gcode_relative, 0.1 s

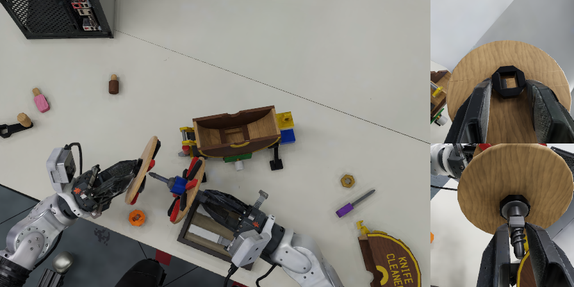R 243 29 168, 15 98 12, 77 -20 60, 12. L 231 156 205, 62 -65 43, -72 -26 64, 31. Camera 105 -38 942, 28 11 -95, 37 -93 0

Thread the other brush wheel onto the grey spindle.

T1 G91 G1 X0.0 Y0.0 Z0.0 A0.0 B0.0 C0.0 S0.0
T2 G91 G1 X0.6 Y-2.4 Z-0.6 A0.0 B0.0 C0.0 S0.0
